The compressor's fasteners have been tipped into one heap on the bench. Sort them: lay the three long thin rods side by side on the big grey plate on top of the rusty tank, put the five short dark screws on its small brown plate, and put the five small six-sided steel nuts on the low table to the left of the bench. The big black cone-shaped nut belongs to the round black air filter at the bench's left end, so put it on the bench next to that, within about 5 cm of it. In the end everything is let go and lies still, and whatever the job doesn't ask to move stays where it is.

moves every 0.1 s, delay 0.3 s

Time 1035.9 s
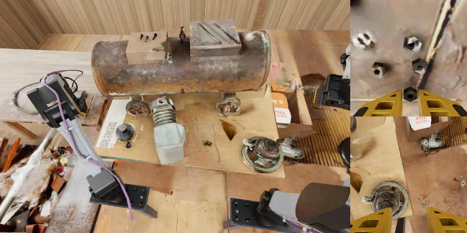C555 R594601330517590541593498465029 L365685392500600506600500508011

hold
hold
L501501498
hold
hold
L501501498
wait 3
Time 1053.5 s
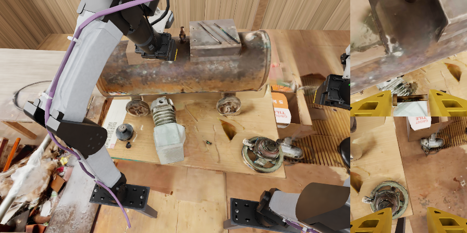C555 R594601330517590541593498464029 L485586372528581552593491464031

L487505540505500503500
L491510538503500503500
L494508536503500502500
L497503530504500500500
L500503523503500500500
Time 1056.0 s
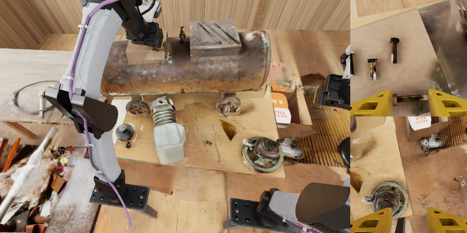C555 R594601330517590541593498464029 L475590394520580557594500466031

hold
hold
hold
L500500499499500500514
L500499499499500500511
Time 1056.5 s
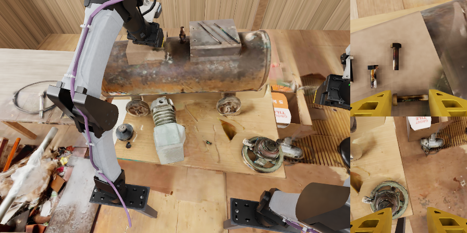C555 R594601330517590541593498464029 L475591395520579557594500466031

L500499499499500500506
L500499498
L499499496
L499499495
L498494494500500500500
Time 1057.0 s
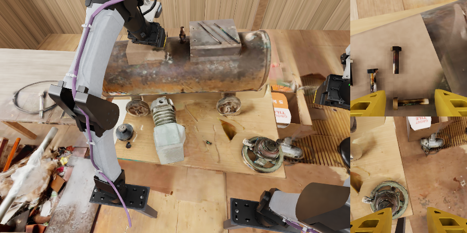C555 R594601330517590541593498464029 L475591396520579557594500466043

L498490493502500499500
L497482490504500498500
L496475486506500498500
L501471474506502497500
L506467462505503496500
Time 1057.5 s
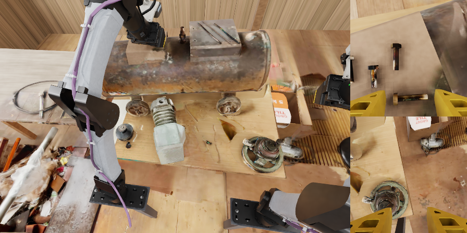C555 R594601330517590541593498464029 L475591395520580557594500466043

L515475453502505497495
L523490450497507498495
L527505452493508500500
L526517458491507501500
L524521461490506502500
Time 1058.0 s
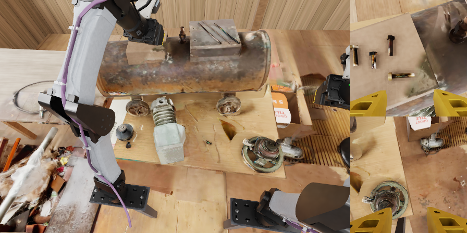C555 R594601330517590541593498464029 L477584387524577559593499464040

L523520461491506502500
L522518463492506502500
L521520464493506502500
L520521466493505502500
L520523468494505502500
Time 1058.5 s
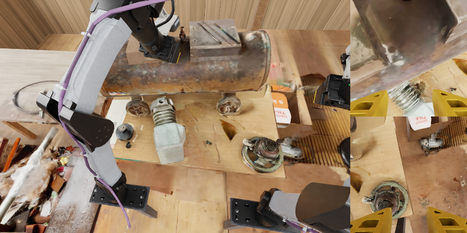C555 R594601330517590541593498464029 L488593374527585545589496454038

L522522471495505502500
L522522473496505501500
L523521475498505500500
L523523475499505500500
L523522475499506500500
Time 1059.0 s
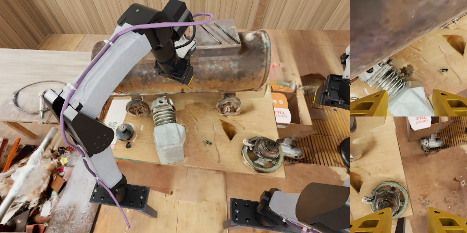C555 R594601330517590541593498464029 L497606362524593530585495447038

L524521476500506499500
L523521478501505499500
L523524478500504499500
L523527480500504499500
L523530482500504499500
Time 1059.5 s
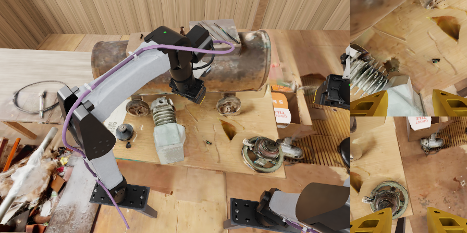C555 R594601330517590541593498464029 L506619353521596520580495440038

L523534483499503500500
L524537485499503501500
L524542487498503503500
L523546487498502504500
L520547488498502504500
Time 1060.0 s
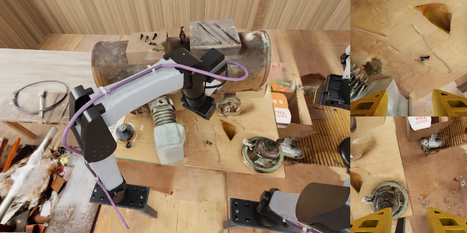C555 R594601330517590541593498464029 L514630345521596516576495436038

L516544489498501503500
L513539492499501503500
L511533493
L508524494
L504522494
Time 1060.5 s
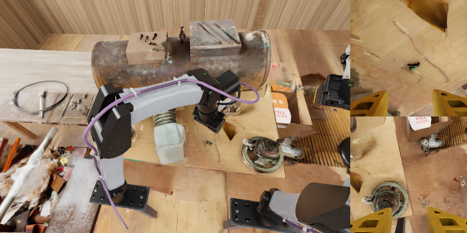C555 R594601330517590541593498464029 L522646341517598512575495434038

L501521495
L499522495
L499521494500500503500
L499520494
L499519494
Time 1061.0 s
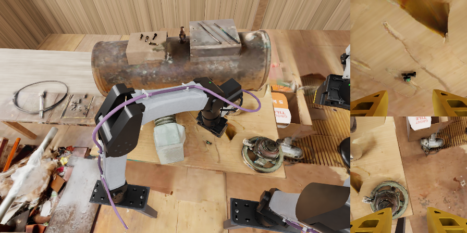C555 R594601330517590541593498464029 L525652340517598511575495434038

L498519494
L497518494
L497516494
L497513494
L497511494
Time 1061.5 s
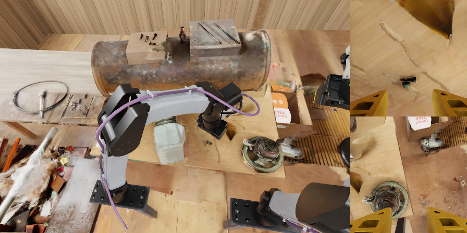C555 R594601330517590541593498464029 L525656340517598511575495434038

L496511494500501503500
L496511494500501503500
L496511494500501503500
L496509495500501503500
L498505497
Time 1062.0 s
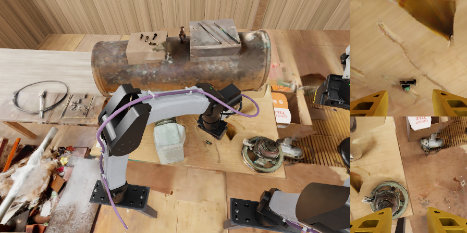C555 R594601330517590541593498464029 L525658340517598511575495434038

hold
hold
hold
hold
hold
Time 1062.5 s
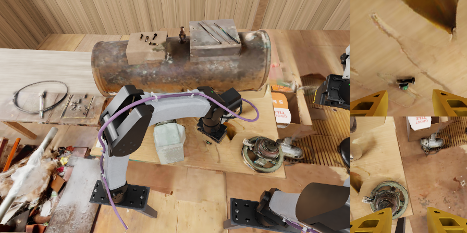C555 R594601330517590541593498464029 L525660338515598510574496433038

L498509500499500503500
L497516498498500505500
L497521498497500506500
L498519498497500505500
L499510499498500503500
L500506499
L500505499499500501500
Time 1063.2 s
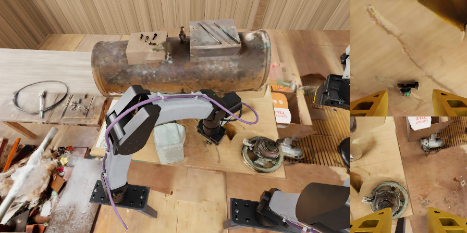C555 R594601330517590541593498464029 L524665338510599508575498433038

L500507499499500502500
L499508499498500502500
L498507499
L499505499499500502500
L499504499
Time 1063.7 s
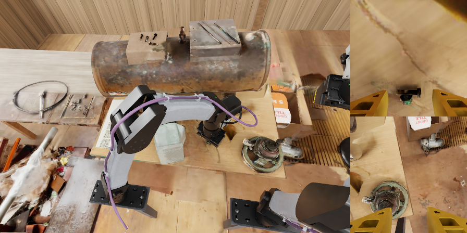C555 R594601330517590541593498464029 L523669337507600507575499433038

L499505499
L499503499
hold
hold
hold
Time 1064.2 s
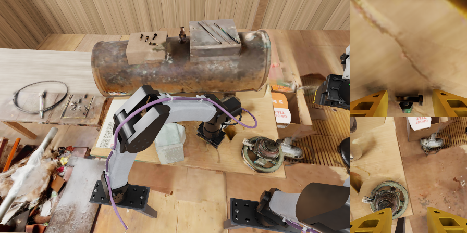C555 R594601330517590541593498464029 L523671337506600506575500433038

hold
L499501499499500501495
L499501499499500501495
L499500499499500501494
L499500499499500501494
L499500499499500501494
L500500499498500501494
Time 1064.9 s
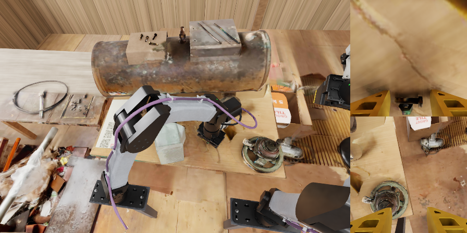C555 R594601330517590541593498464029 L523671337506600506575500433033

L500500498498500500494
L500500499498500500494
L499500499499500500494
L499500499499500500495
L499500499499500500507
